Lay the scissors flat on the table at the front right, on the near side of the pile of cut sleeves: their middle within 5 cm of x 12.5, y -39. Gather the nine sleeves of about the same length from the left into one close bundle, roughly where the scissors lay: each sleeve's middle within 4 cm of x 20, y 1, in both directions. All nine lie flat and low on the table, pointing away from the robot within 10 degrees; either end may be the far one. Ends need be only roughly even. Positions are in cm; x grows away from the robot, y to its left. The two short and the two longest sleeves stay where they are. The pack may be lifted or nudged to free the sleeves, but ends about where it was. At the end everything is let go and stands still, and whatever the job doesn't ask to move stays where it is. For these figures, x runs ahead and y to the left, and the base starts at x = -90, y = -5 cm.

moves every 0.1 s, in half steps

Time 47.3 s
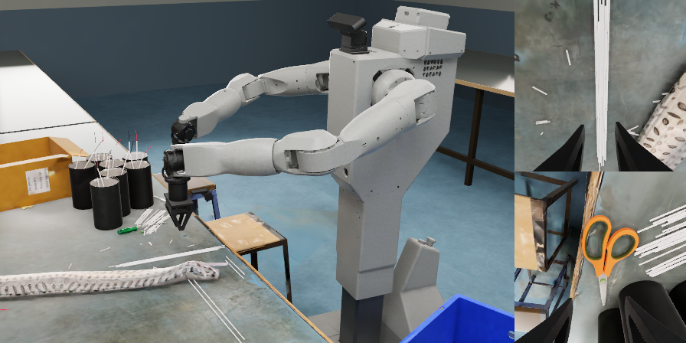C520 R425693753486598515426499433049e487628838 L439693660500600501537501407028e540625623 E500533

done
